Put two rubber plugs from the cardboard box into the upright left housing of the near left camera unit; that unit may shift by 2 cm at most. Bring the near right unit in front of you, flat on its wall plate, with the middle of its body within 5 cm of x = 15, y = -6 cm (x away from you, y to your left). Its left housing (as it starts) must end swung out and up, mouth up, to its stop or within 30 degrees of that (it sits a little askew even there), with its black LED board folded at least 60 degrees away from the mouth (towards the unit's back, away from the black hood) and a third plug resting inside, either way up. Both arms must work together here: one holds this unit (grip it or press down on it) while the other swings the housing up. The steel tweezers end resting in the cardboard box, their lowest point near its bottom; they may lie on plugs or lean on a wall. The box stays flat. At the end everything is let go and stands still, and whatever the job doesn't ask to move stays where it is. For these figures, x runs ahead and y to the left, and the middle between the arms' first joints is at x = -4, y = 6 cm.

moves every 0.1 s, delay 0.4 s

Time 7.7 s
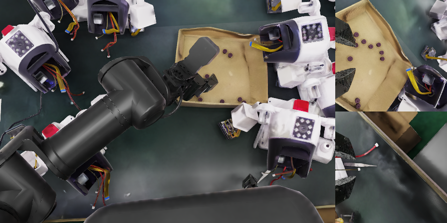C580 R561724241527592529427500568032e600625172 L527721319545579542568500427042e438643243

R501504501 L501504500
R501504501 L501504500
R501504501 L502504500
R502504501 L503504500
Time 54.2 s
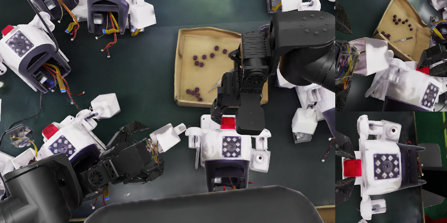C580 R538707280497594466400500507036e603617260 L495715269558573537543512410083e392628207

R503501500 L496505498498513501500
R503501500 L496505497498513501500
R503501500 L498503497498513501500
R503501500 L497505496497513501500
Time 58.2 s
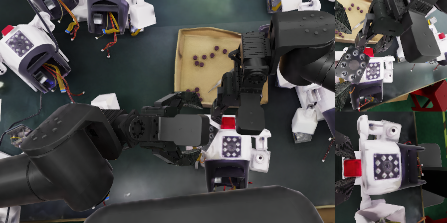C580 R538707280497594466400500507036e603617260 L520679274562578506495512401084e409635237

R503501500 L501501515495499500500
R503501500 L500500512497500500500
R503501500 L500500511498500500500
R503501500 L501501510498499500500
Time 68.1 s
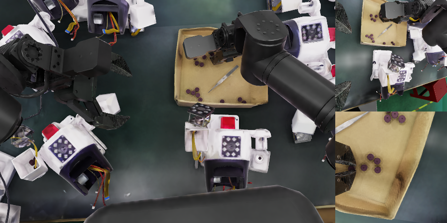C580 R535740336486598514478483596009e578632261 L484670287562578493497494400084e389618231

R497475493501496502500
R500477489501495501500
R499479485500494501500
R499480483500494501500
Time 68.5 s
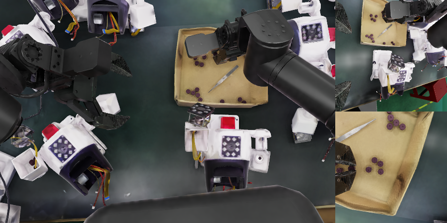C580 R535732334487598513477484596009e584631259 L484670287562578493497494400084e389618231

R499480482501493500500
R499478480501492500500
R500477478500492501500
R501476478500492501500
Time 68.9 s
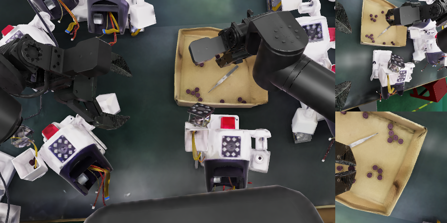C580 R536724329485598512471484594009e592629256 L484670287562578493497494400084e389618231

R501476477500491501500
R499475476500490501500
R500474475501491501500
R500473473501490501500
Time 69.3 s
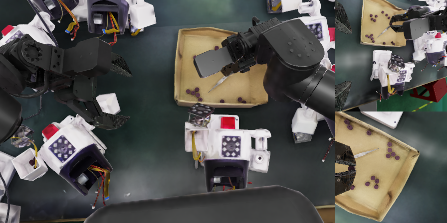C580 R537716320484598511461484591009e601626252 L484670287562578493497494400084e389618231

R501472471500490501500
R500471470500489501500e519488486
R499471469500489501500e517488486
R497472466500489501500
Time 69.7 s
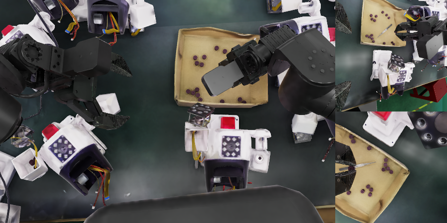C580 R537707309483598508450484585009e610621248 L484670287562578493497494400084e389618231

R496471465500488500500
R493471463501487501500
R491472462501487501500
R490478464500489500500
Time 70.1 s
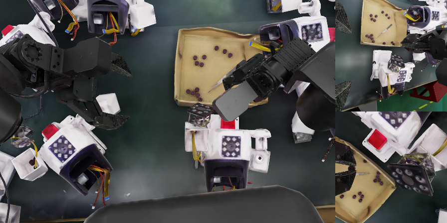C580 R538697296481598505438484577009e617616243 L484670287562578493497494400084e389618231

R487482469500490501500
R483484471500490501500
R481485471500489501500
R480486475500490502500
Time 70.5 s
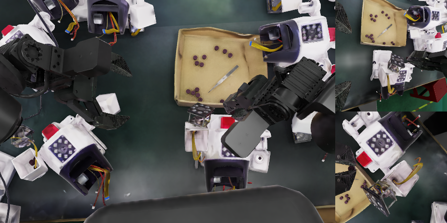C580 R536686281481598502426485566009e622610239 L484670287562578493497494400084e389618231

R478489485500492502500
R476491492500493501500
R476492496501493502500
R480493498501495502500
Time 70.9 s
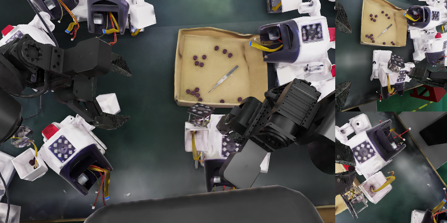C580 R531681270481598499418485556009e622611239 L484670287562578493497494400084e389618231

R485495499501496501500
R486495499501496501500
R488496500500497501500
R490497502
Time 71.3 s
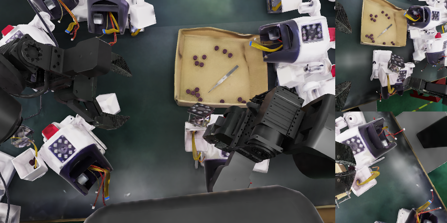C580 R524678266481598497414485549009e618615242 L484670287562578493497494400084e389618231

R491497502501498501500
R491497501501497501500
R490497501e494498511
R492497502e495497512
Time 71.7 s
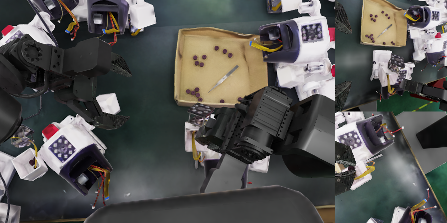C580 R520678265481598496412485546009e615618245 L484670287562578493497494400084e389618231

R494497503
R496497502
R496498501
R496498501
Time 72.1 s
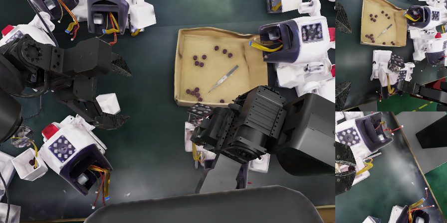C580 R518677265481598496411485544009e613618246 L484670287562578493497494400084e389618231

R496498501
R498498501
hold
hold
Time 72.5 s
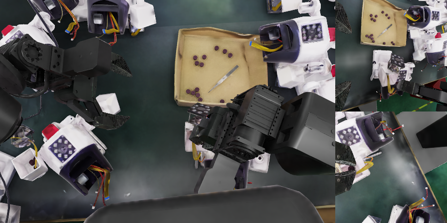C580 R517677265481598496411485544009e613618248 L484670287562578493497494400084e389618231

hold
hold
R499505500
R498510500
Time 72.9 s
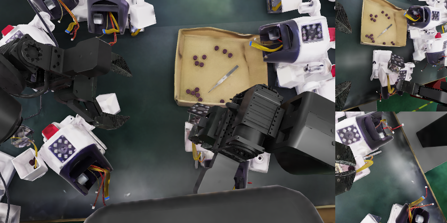C580 R517677266480598496411484543009e613618248 L484670287562578493497494400084e389618231

R498516499499499499500
R497518499
R497516500
R498514499
R500509499
R501504499
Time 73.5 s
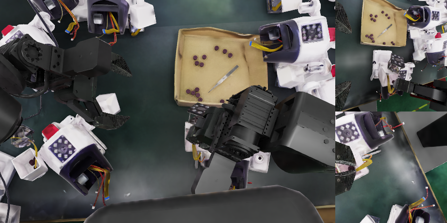C580 R516681266480598496411484542009e612619248 L484670287562578493497494400084e389618231

R501501499500500500510
R501501499500500500510
R501501499500500500508
hold
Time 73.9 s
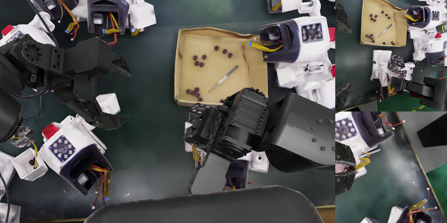C580 R515685266481598495411484542009e611620248 L484670287562578493497494400084e389618231

hold
hold
hold
hold
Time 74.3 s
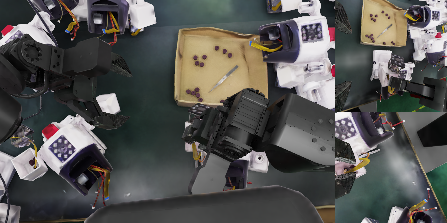C580 R515685266480598495411484542018e611620247 L484670287562578493497494400084e389618231

hold
R500495500
R501490501
R505477502500500500505e506488507
R509468502500500500505e509483508
R516466503501500500520
R522469503501501500518
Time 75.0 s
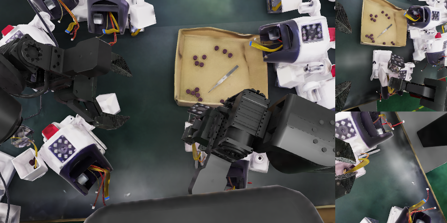C580 R515684265480598495411484542018e612619247 L484670287562578493497494400084e389618231

R519478503501501499519
R514486503501500499511
R506493501501500500506
R503497502
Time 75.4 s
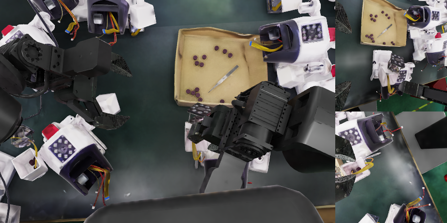C580 R519673265480598494411484542030e615614249 L484670287562578493497494400084e389618231

hold
hold
hold
hold
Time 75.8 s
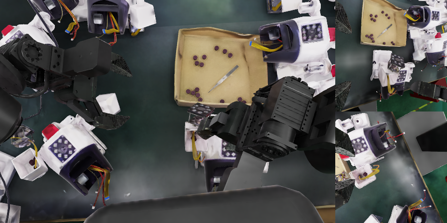C580 R524668265480598496411484542044e620609247 L484670287562578493497494400084e389618231

hold
hold
hold
hold
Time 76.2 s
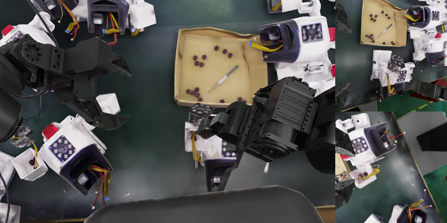C580 R524668265480598496411484542044e620609247 L484670287562578493497494400084e389618231

hold
hold
hold
hold
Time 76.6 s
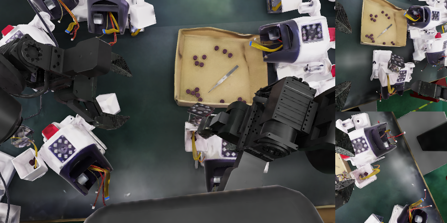C580 R524668266480598496411484542044e620609247 L484670287562578493497494400084e389618231

hold
hold
hold
hold
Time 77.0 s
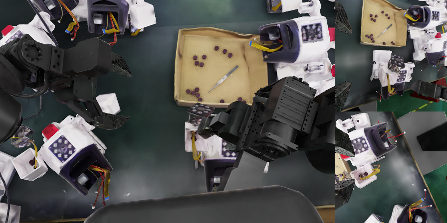C580 R524668266480598496411484542044e620609247 L484670287562578493497494400084e389618231

done
